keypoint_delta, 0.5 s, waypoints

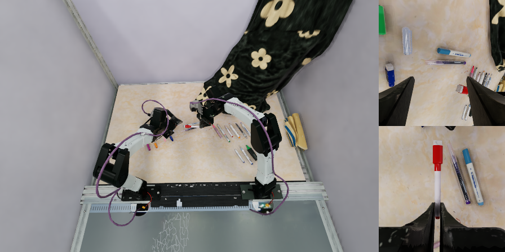R 35 863 503, -70 71 -9, 4 17 99, 8. L -107 878 507, 26 73 64, 62 -63 46, 81. Camera 963, -3 87 50, 100 3 0

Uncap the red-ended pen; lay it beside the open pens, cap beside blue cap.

R511472399490490592512496564 L542494485522387516593454547
